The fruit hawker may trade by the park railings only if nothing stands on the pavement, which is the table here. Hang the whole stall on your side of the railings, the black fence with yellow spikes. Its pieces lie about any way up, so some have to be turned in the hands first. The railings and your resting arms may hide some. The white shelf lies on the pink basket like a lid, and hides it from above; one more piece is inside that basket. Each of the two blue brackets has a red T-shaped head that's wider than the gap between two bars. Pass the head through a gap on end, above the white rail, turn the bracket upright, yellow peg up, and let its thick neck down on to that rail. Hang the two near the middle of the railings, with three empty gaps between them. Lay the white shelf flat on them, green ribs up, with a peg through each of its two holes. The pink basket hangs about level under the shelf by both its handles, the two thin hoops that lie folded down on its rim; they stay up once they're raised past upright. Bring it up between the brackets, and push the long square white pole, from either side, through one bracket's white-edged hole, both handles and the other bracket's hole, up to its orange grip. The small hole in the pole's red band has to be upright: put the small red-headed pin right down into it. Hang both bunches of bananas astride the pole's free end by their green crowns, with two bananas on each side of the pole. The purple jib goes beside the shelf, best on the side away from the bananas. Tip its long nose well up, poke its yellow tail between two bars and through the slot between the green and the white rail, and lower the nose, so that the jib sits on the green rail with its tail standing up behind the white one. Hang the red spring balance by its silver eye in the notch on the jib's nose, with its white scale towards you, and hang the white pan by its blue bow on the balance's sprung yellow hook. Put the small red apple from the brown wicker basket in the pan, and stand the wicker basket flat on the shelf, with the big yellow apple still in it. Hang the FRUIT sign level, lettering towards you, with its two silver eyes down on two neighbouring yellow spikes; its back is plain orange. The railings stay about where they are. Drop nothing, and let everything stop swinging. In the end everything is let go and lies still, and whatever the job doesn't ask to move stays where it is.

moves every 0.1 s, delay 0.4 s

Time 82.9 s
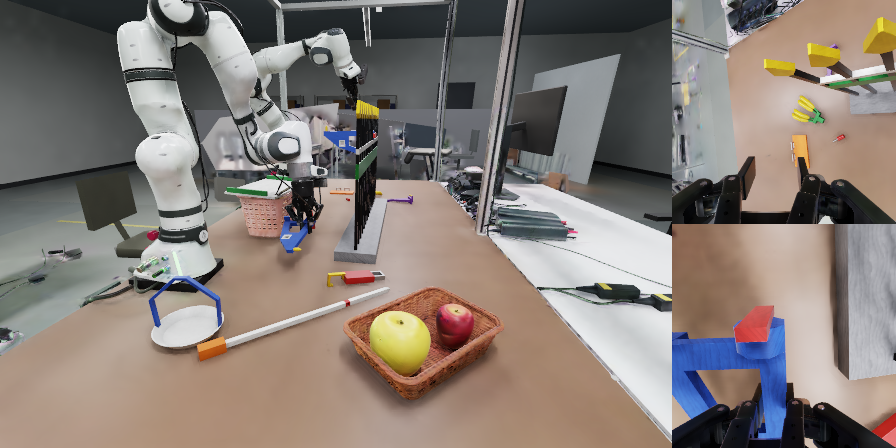C519 R474595503506599486596491474023e401444470 L523488672527580553480558421046e397455687

R503486505500503499490 L496499491502505499500
R506472511501506498490 L491498483504510497500
R508460516502508497490 L487497476506514496500
R507451519502509497490 L482496474508516494500
R505447519502509496490 L480496477509517493500
R503447518502509497490 L481497481510517493500
R503447517502509497490 L482497484510517493500
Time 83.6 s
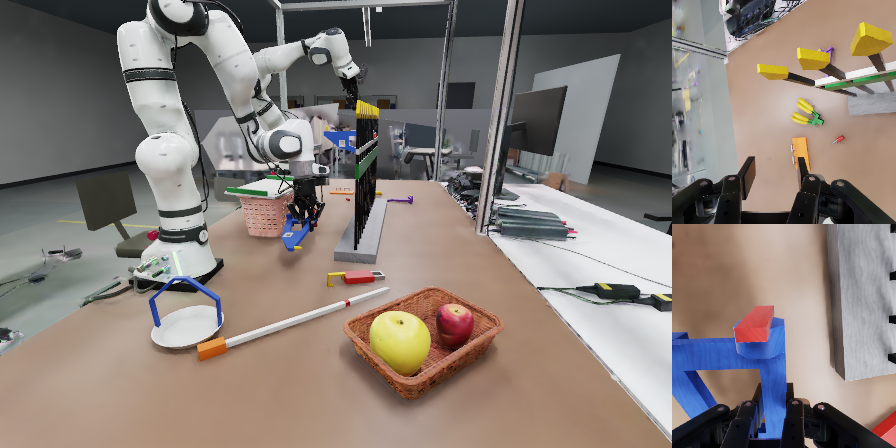C519 R476592505506599487595491470023e400444470 L523488669530580552476559423046e396455688

R502449517503510497490 L483497486510516493500
R502450518503511497490 L484496486510516492500
R502450519504511498490 L484496486510516492500
R502450519504511499490 L484496485510517492500
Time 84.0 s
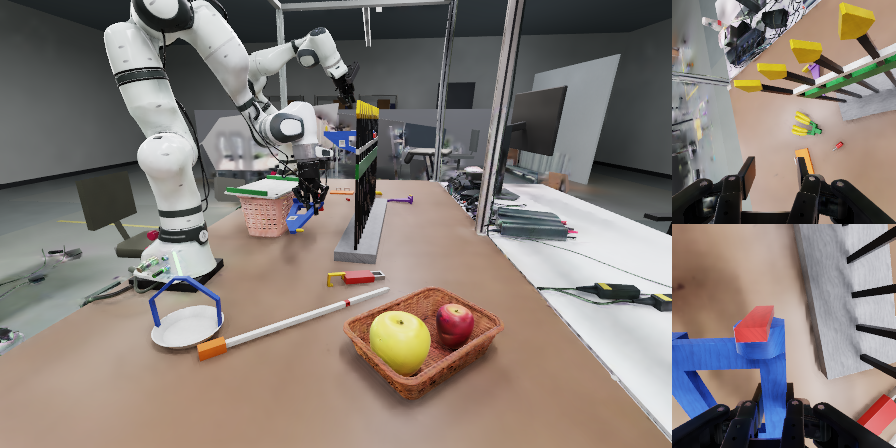C519 R480577512508599490591489461023e390443468 L517486657544575549465565433046e388459690

R503451520505511499490 L483496485510517492500
R503451520506511499490 L483496485510516492500
R503452520506510500490 L483495485510516492500
R503452520506510500490 L484495485510516492500
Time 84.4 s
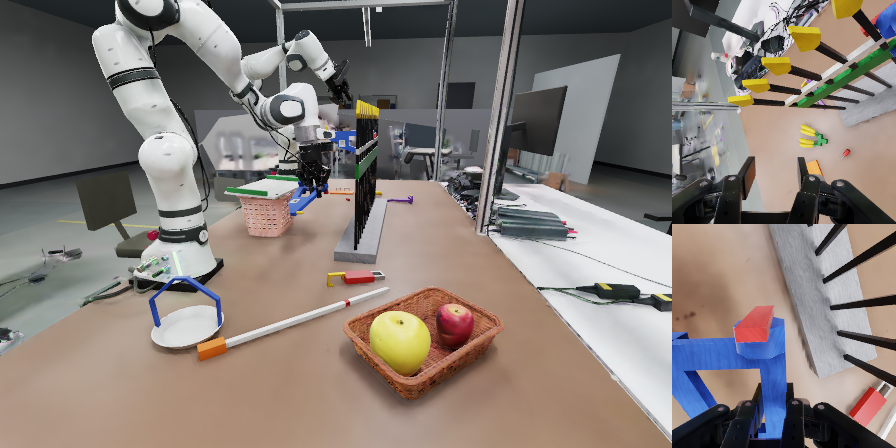C519 R482565516510599493588488453023e384443467 L513485650555569547460571442046e382461692

R503451520507510500490 L484495485510517492500
R503451520507510501490 L484495485510517492500e482507526
R503451520508510501490 L484496485509517493500e483506527
R503452520508509501490 L483496485509517493494
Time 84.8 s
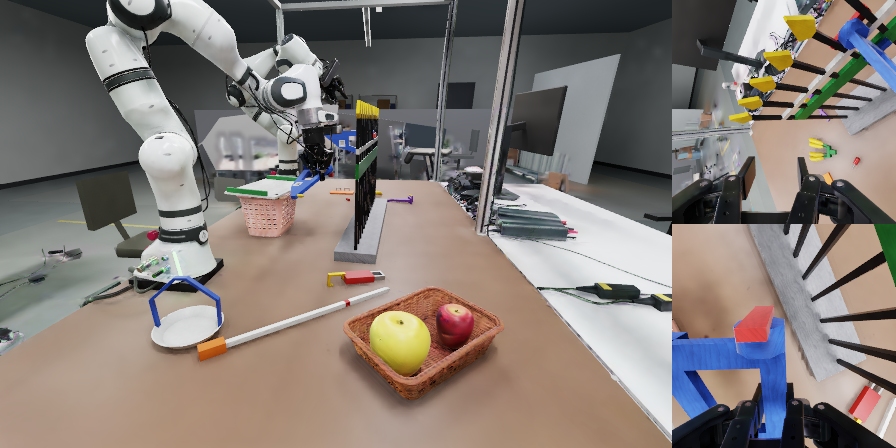C519 R485550523511599499582490444023e380443466 L507483641568562540455578457046e375464697

R503452520508509502490 L484496484509517493494
R503452520509508502490 L484495485509516492500
R503452521509508502490 L484495485509516492500
R503452522509507502490 L483496485509517492500
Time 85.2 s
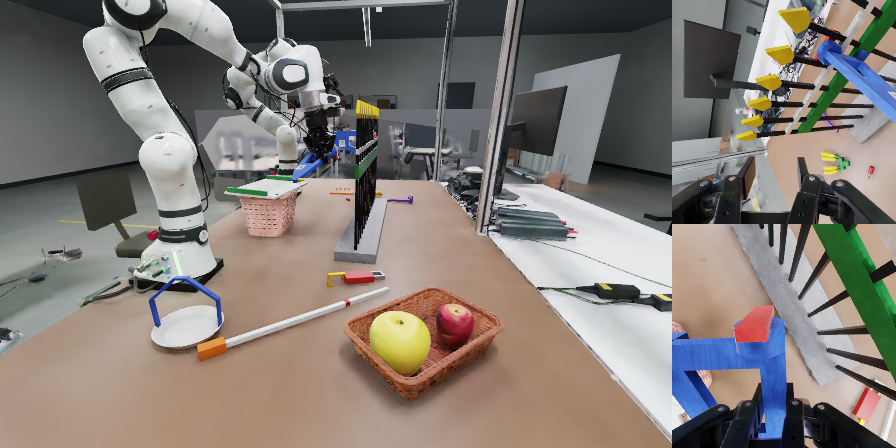C519 R488538529512599505578494438023e379443465 L502482634576555533453583469045e371466701

R502453522509507503490 L483497484508517492500
R502453523510506503490 L483497484508517493500
R503453523510505504490 L483497485508517493500
R504454523510505504490 L484496485509517493500
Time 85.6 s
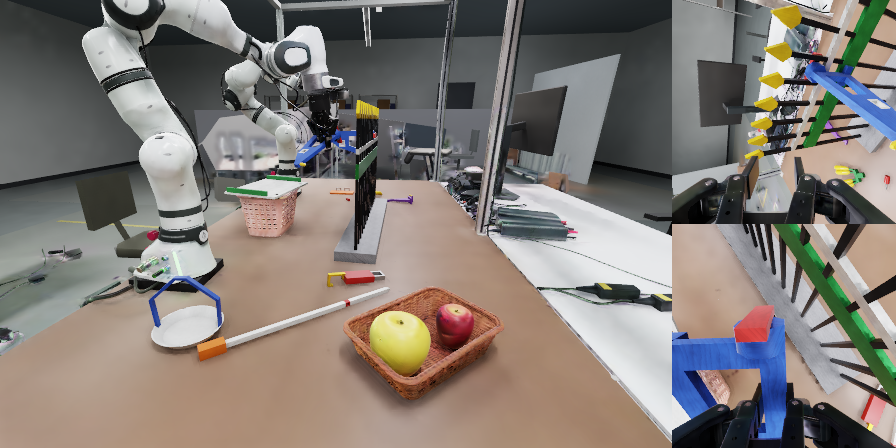C519 R491522535512598514573501432023e378443465 L497480626585548522454588485039e368468707

R505454524510504504490 L484496485508517493500
R506455525510504504490 L484497485508517493500
R506455526510503505490 L484497485508517493500
R505455526510502505490 L484497485508517493500
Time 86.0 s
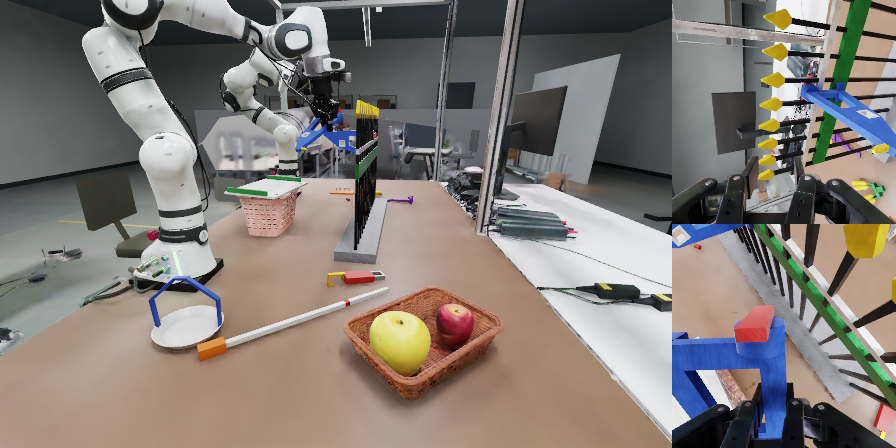C519 R492508541512596524570508429023e379443464 L492479618590542510458591499039e366469712

R505455526510502505490 L484497485508517493500
R506455526509501505490 L484498485508517493500
R504468519506501504490 L481498481509520492500
R502481513504501504490 L478499477510522492500
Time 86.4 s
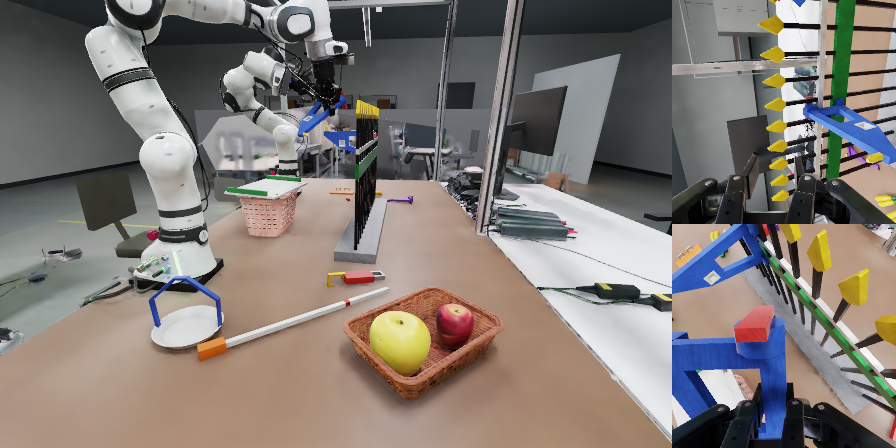C519 R494495548512594533568517429023e382443465 L487478610593537497464592512039e365469716

R500492508502501503490 L476500475510524492500
R498497506501501503490 L476502473511525492500
R497497504501501503490 L476504471511526492500
R497497504501501503490 L477507470512526493500
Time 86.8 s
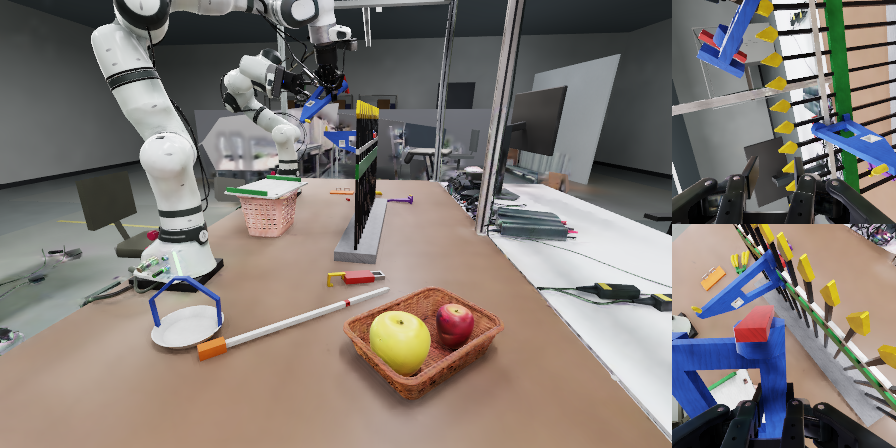C519 R496485553510591540568523430023e385443465 L481476602593531483474593526039e365469720

R497497503 L477509469512526494500e522478515
R499498502 L477511468512526494500
L484512477509519497500
L485514478509518498500
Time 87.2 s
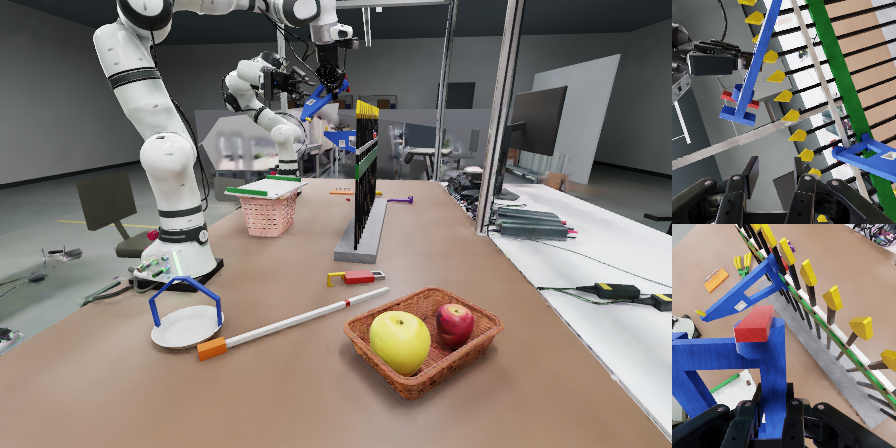C519 R496484554509591541567524430023e387443466 L474474592590524463491592539039e366468723

L485513480509517497500
L484512480509517497500
L488512486507513498500
L489511488506512499500
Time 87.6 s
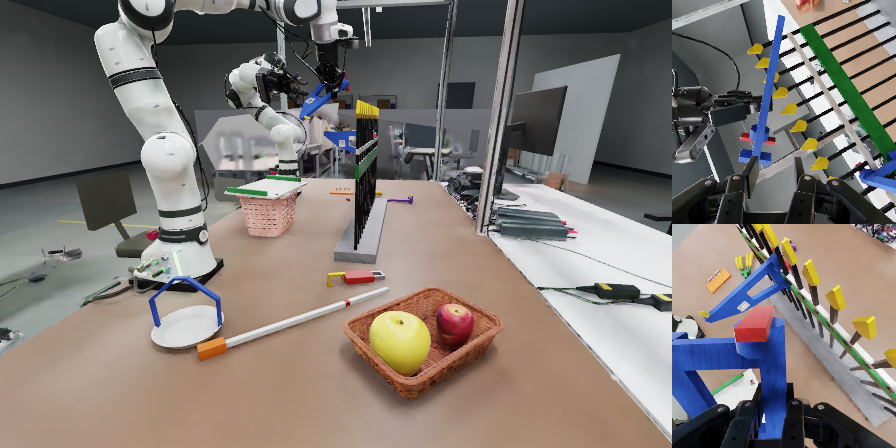C519 R495484554508591541567526430023e388443466 L469474584582523448506588548039e369464724

L489510489505511499500
L489509490505510499500
L490509490505509499500
L491509491504509499500
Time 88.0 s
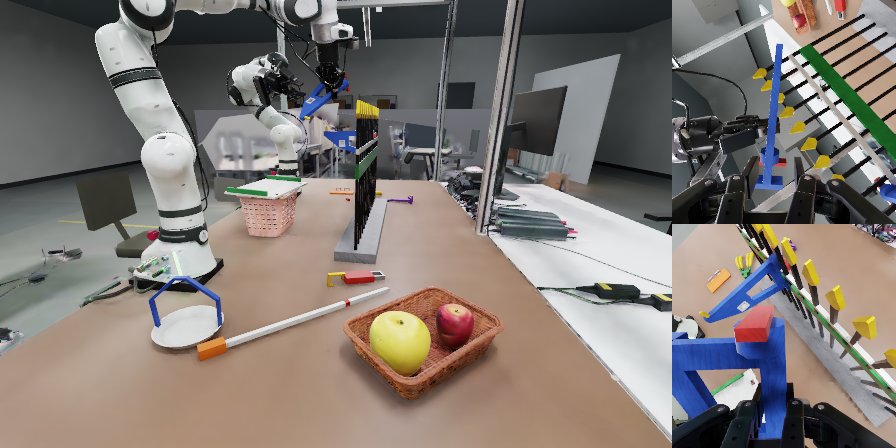C519 R495484554508591541567526430023e388443466 L466476578576523439516584552039e373461723

L491507490504509499500
L491507490504509499500
L493506492504507500500
L495505494503506500500
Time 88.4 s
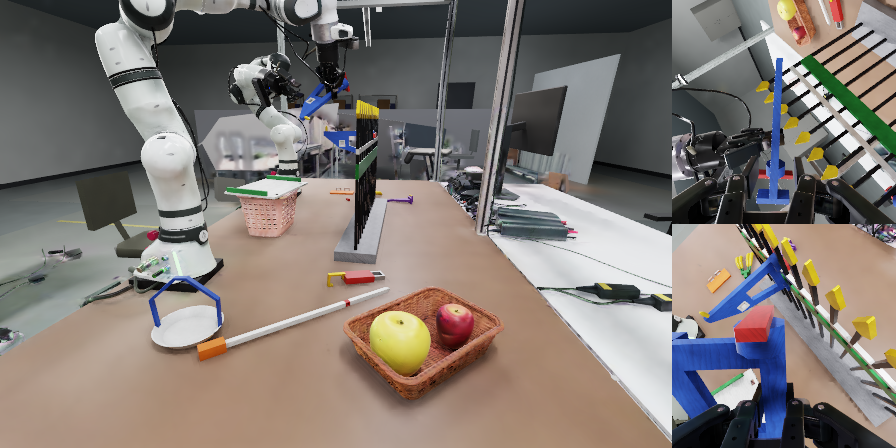C519 R495484554508591541567526430023e388443466 L465477576572524435521582553039e374460723

L495504496502504500500
L495504497501504500500
L495504498501503500500
L496504498
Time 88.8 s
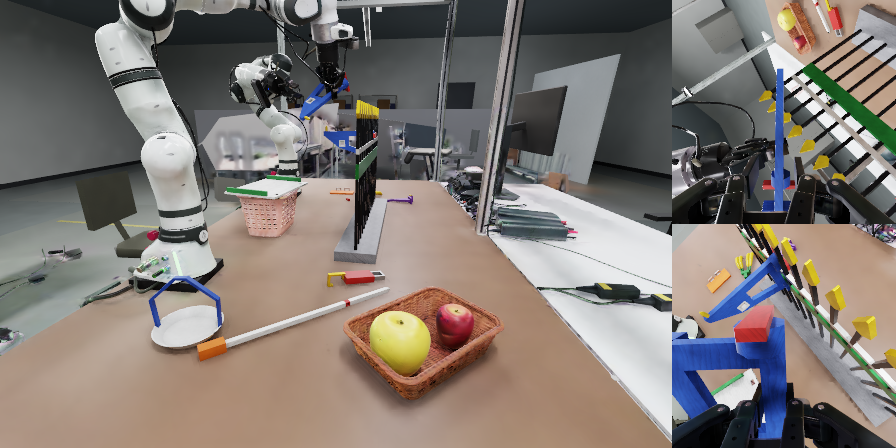C519 R495484554508591541567526430023e388443466 L463477574569525432525580554039e376458722

L497504499
L498503500
L498502500
L498501501
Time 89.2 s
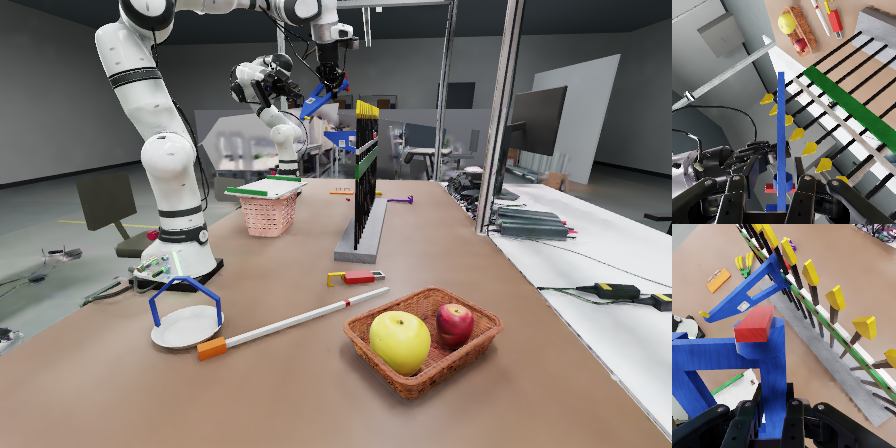C519 R495484554508591541567526430023e388443466 L463478573567525430527580554039e377458722

L498501501
hold
hold
hold
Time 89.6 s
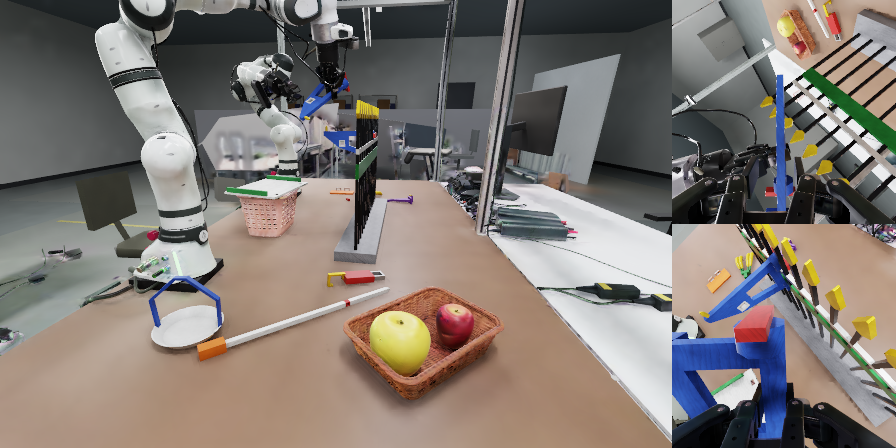C519 R495484554508591541567526430023e388443466 L462478573566526430527579555039e378457722

hold
hold
hold
hold
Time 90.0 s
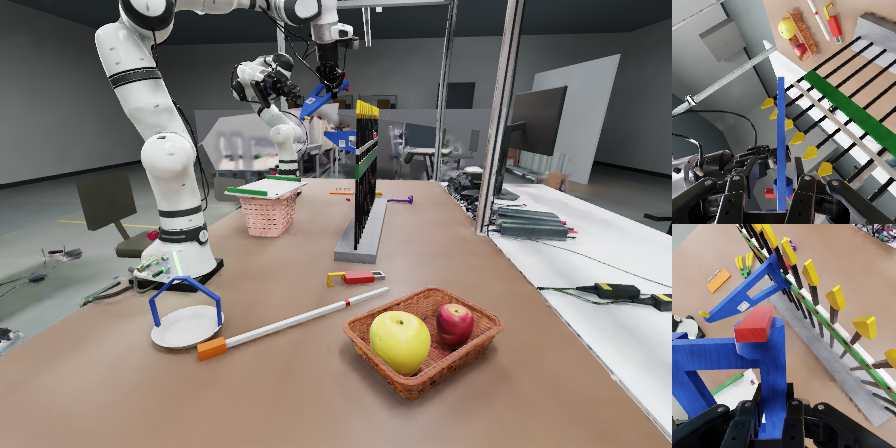C519 R495484554508591541567526430023e388443466 L462478573566526429527580554039e378457722

hold
L511505491
L522509481
L523509479
L526508472499501499500
L523505470
L518502471
L516501473
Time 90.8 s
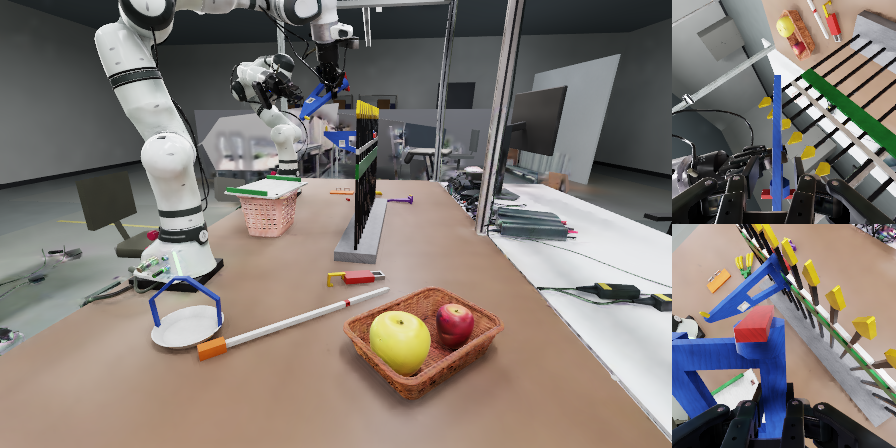C519 R495484554508591541567526430023e388443466 L466481571567526430526579555039e378457718

L512499474
L510498476
L508498478
L506497482
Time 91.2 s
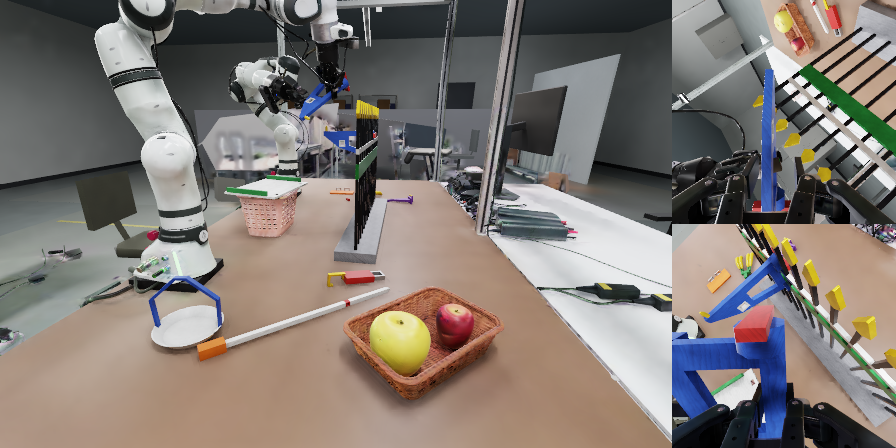C519 R495484554508591541567526430023e388443466 L473484566567525431527579555039e379458708

L505496483
L504496484
L505496483
L505497483
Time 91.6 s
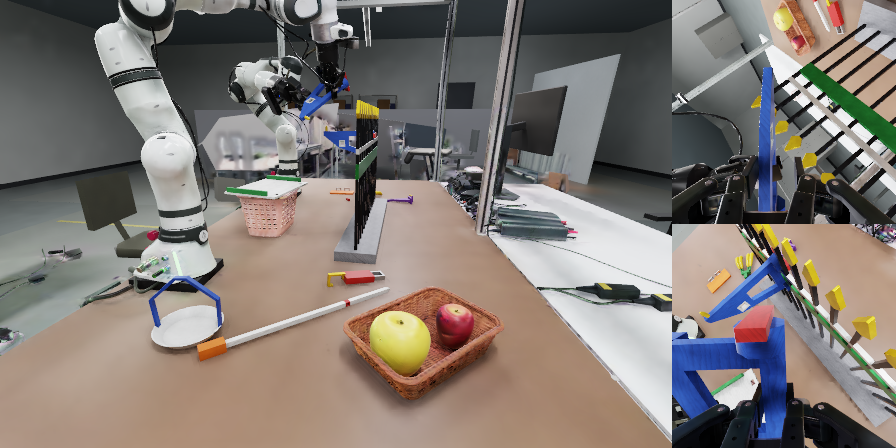C519 R495484554508591541567526430023e388443466 L476485562567525431527579555039e380459703

L505497484
L503496486
L501495488
L499494489
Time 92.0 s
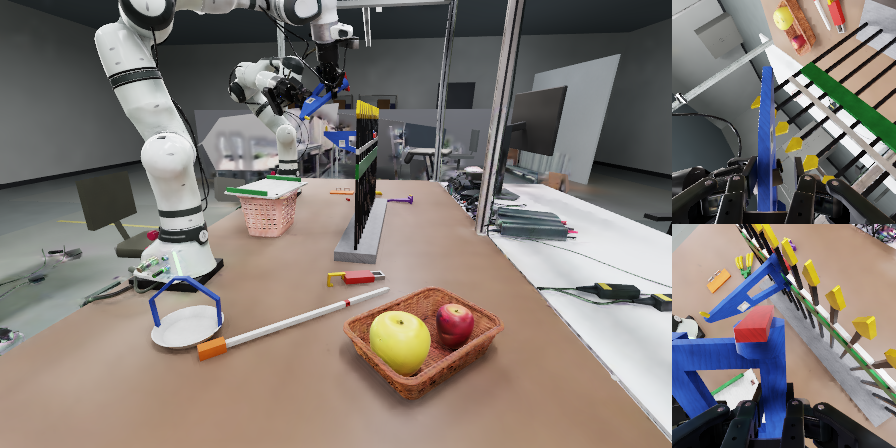C519 R495484554508591541567526430023e388443466 L478486560567525431527579555039e381459700

L499494490
L499495492499502500460
L500497495499501500460
L500499497500500500463
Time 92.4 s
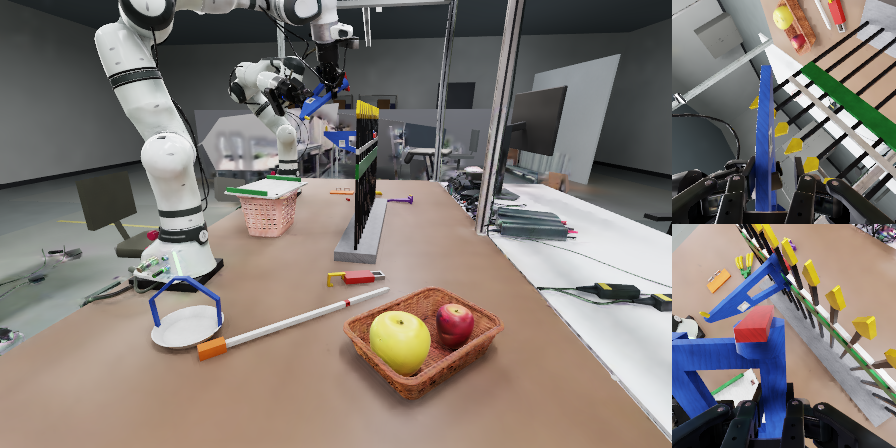C519 R495484554508591541567526430023e388443466 L479486559567525430527579555039e382459698

L500500499500500500473
L500500500500500500483
L500501501500500500486
L500501501500500500486
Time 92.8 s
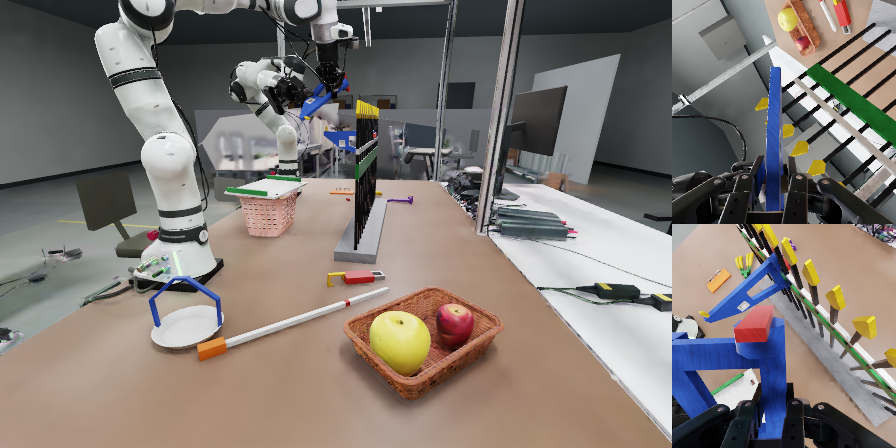C519 R495484554508591541567526430023e388443466 L478485557566525429528580553017e382459697

L500501501500500500486
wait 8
R500500500500500500527
R500500500500500500527
R500500500500500500527
R500500500500500500517
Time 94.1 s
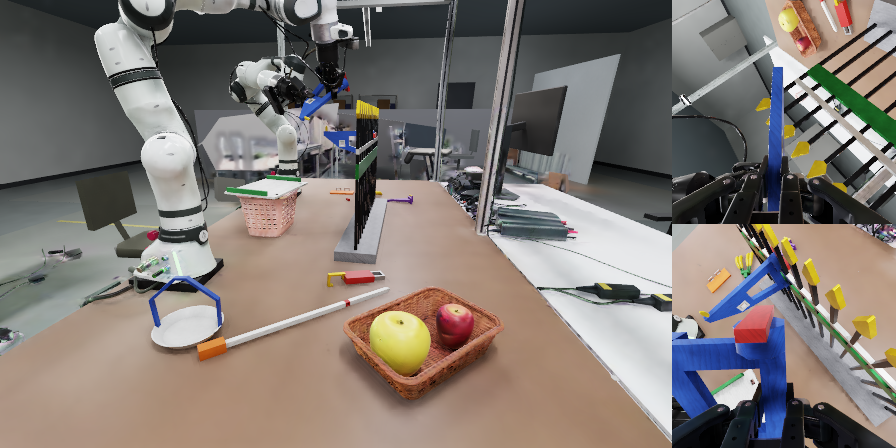C519 R495484554508591541567526430023e388443466 L478484556566524429528580553013e383459697

R500502500499500500508 L500497501
R501502500 L500497500
R501502500 L500497500
R501502500 L500497500
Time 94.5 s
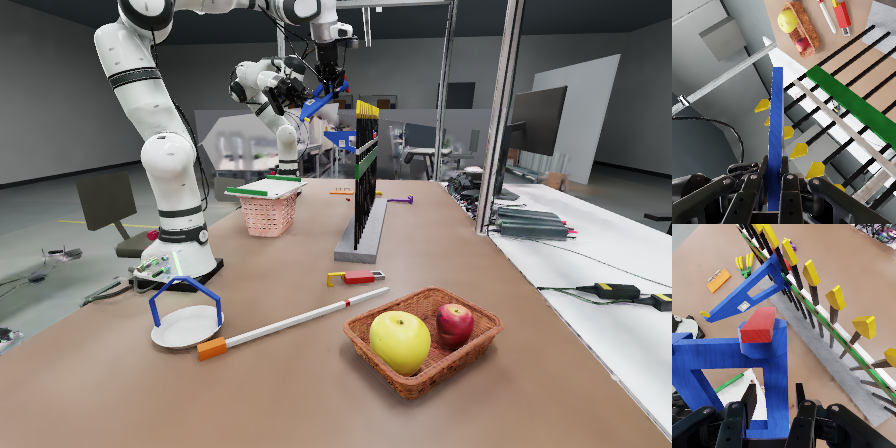C519 R495483554508591541567526430050e387443465 L478486557566525429527580553013e383459697

R501502500 L500497500
R501502500 L500497500
R501502499 L500497500
R502501499 L500497500
R501494496 L500497500
R500487494 L500497500
R498471487 L500497500
R496456481 L500498500
R495445476
R495440474
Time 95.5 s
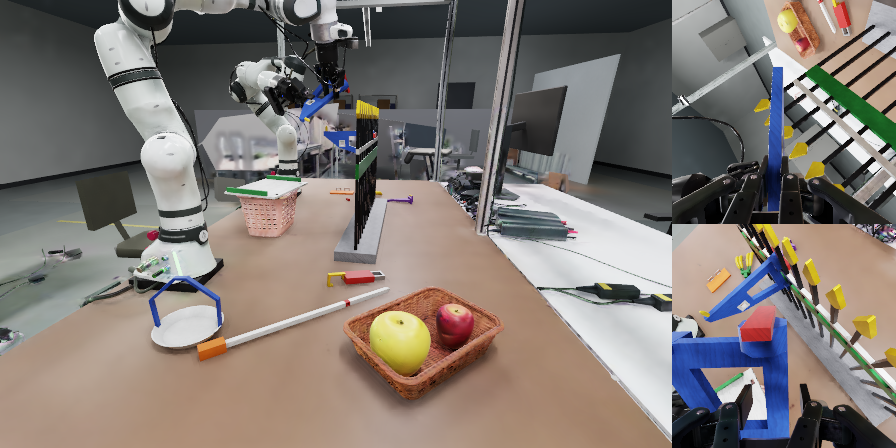C519 R495484554508591541567525430049e387443465 L478485557566525429527580553013e383459697

R496455481
R498472489
R500488495
R501495498
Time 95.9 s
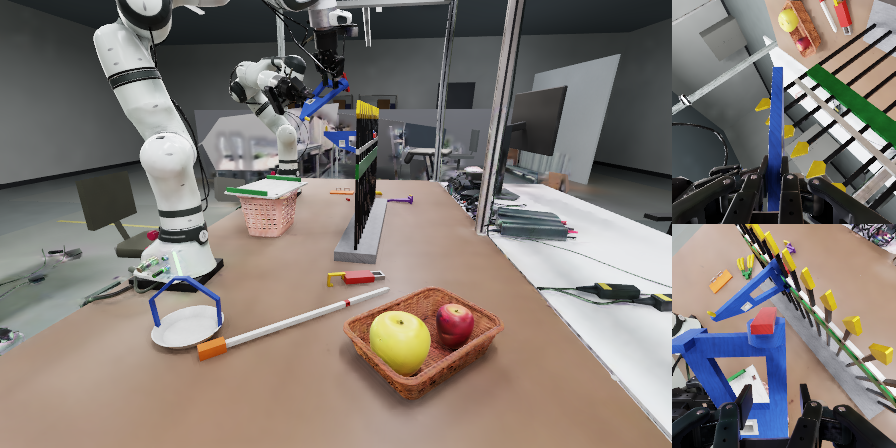C519 R494471548508591541567525430049e387443465 L478485557566525429528580553013e383459697

R501497499
R502496499
R501496500
R501497501
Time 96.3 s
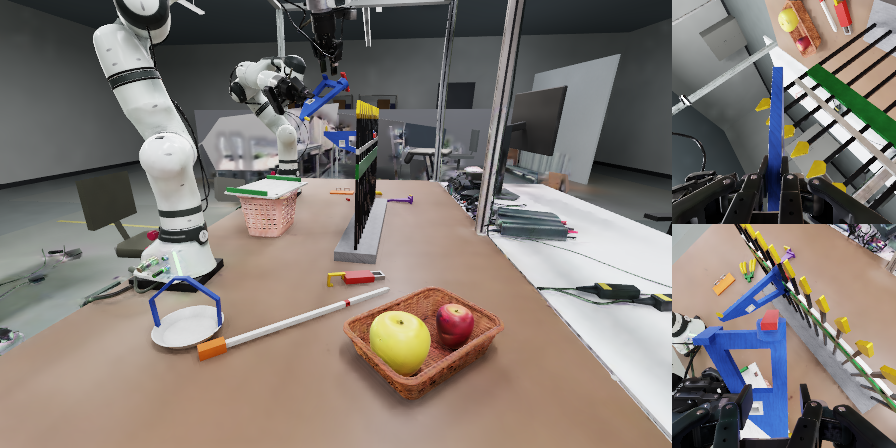C519 R493465546509591541567525430049e387443465 L478485557566524429528580553013e382459697

R500499502
R499500502
hold
hold
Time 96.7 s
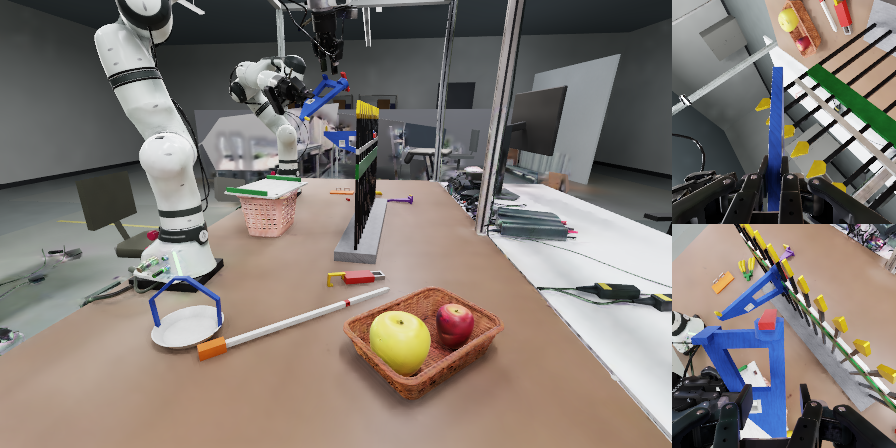C519 R494464545508591540567525430049e388443465 L478485557566524429528580553013e382459697

hold
hold
hold
R493499504505501504500 L502497515497500501490
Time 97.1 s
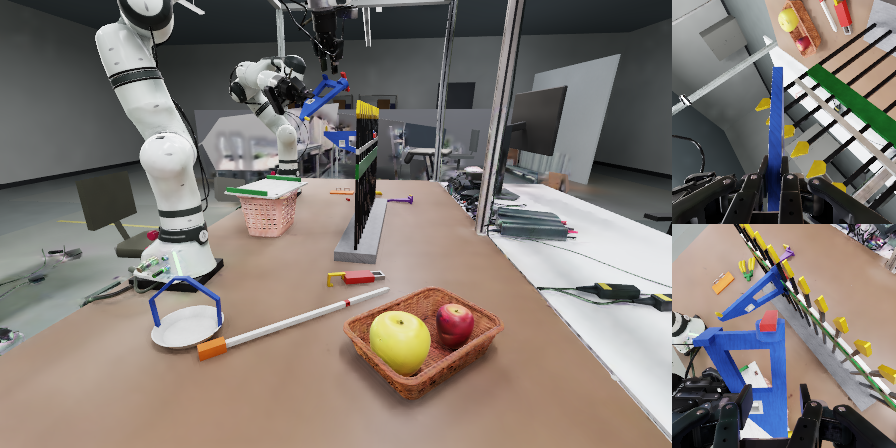C519 R494464546508591540567525430049e388443465 L478485557566524429528580553013e382459697

R486498509509501507500 L505494529494500503490
R481498513512501509500 L505493539492500503490
R477498515514501511500 L499493546490500505490
R474500516515502512500 L491493549488500505490
R473500514515502511500 L487493548487500505490
R472500513515502511500 L480492547486499505490
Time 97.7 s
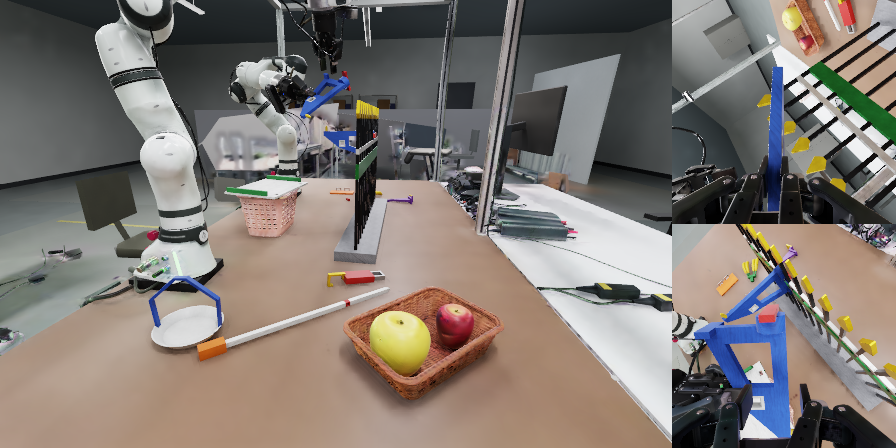C519 R492464547505590543565530430049e388443465 L480483560565523428527582550013e381459698

R471499513516502511500 L475491546485499506490
R472499513515502511500 L473490544486499506490
R472500513516503511490 L469489542485499506490
R473500513516503512490 L468489540485499506490
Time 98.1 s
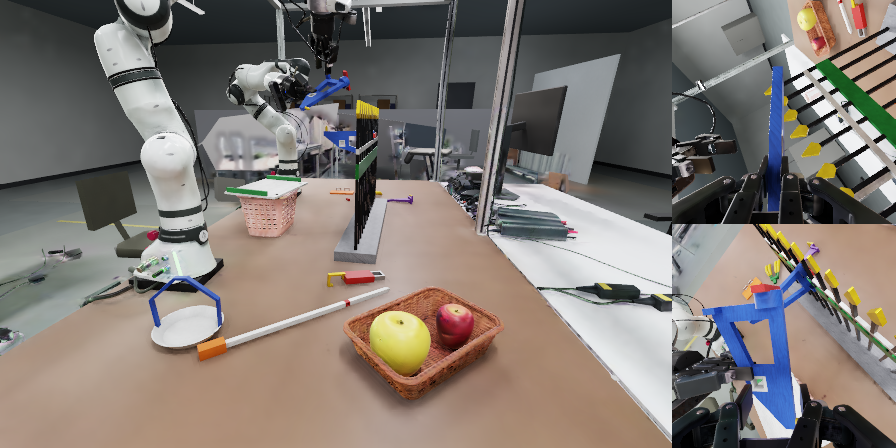C519 R486463552495583556560547435049e387443463 L478478573563517424523589539013e374463705

R474500512516504511494 L468491537485499506490
R475500513516504511500 L467491536485499506490
R476499513516505511500 L466490535485499506490
R478499513516505510500 L468490534486499506490
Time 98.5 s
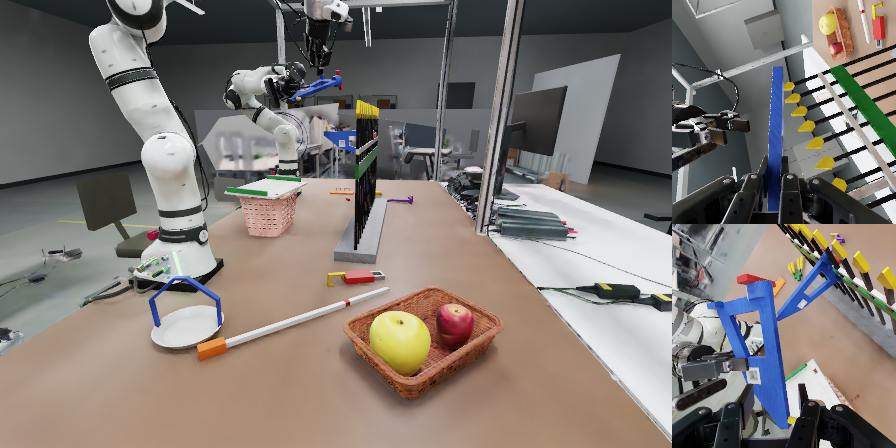C519 R480462556487575565554560441042e385443462 L470474582562511422519594527013e367468713

R479499513516506510500 L468490533487498506490
R479499514516506511500 L468490533487498507490
R480500513516506510500 L470491531488497506490
R480500513516506511500 L470492533489497506490
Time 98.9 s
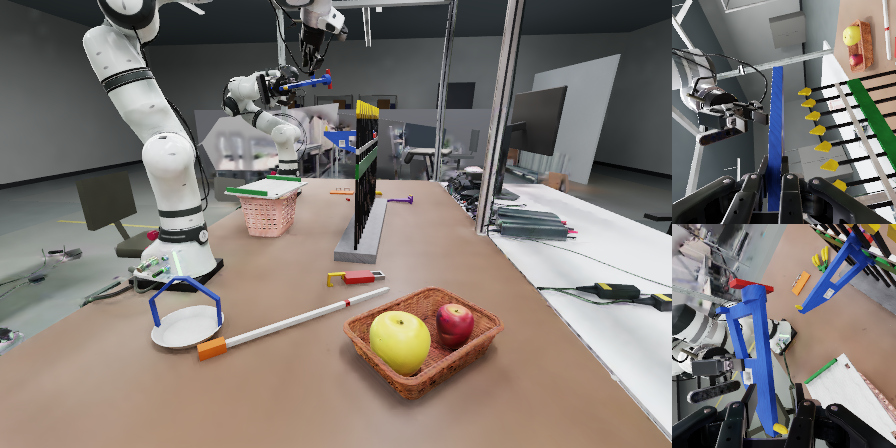C519 R472461561477562575544575451040e381443460 L457468590559501419513599511013e359477726

R481500512516507511500 L471494534490497505490
R482500511516507510500 L474495533492497505490
R489501506512506507500 L485500526494497504490
R487501506512506507500 L497504518497497503490
